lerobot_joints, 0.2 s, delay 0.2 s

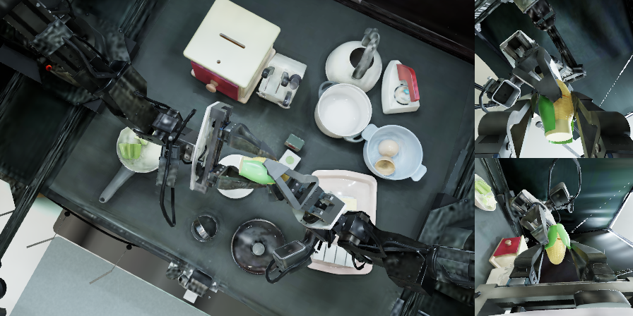R joints 19 8 47 29 -73 -106, -57 -11 243, 13 97 20, -3 -20 98, 45. L joints -16 10 48 -20 -69 46, -60 -5 233, 4 -98 17, 81 13 57, 40. Camera -114 17 717, 10 5 -99, 46 -89 0
{"right_j1.pos": 18.9, "right_j2.pos": 8.5, "right_j3.pos": 47.5, "right_j4.pos": 28.6, "right_j5.pos": -72.5, "right_j6.pos": -105.6, "right_grip.pos": 75, "left_j1.pos": -16.3, "left_j2.pos": 9.6, "left_j3.pos": 47.6, "left_j4.pos": -20.1, "left_j5.pos": -69.2, "left_j6.pos": 46.4, "left_grip.pos": 67}

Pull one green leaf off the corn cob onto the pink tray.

{"right_j1.pos": 18.9, "right_j2.pos": 8.6, "right_j3.pos": 48.1, "right_j4.pos": 28.1, "right_j5.pos": -72.6, "right_j6.pos": -104.9, "right_grip.pos": 100, "left_j1.pos": -16.5, "left_j2.pos": 9.1, "left_j3.pos": 47.7, "left_j4.pos": -20.1, "left_j5.pos": -69.6, "left_j6.pos": 46.5, "left_grip.pos": 0}
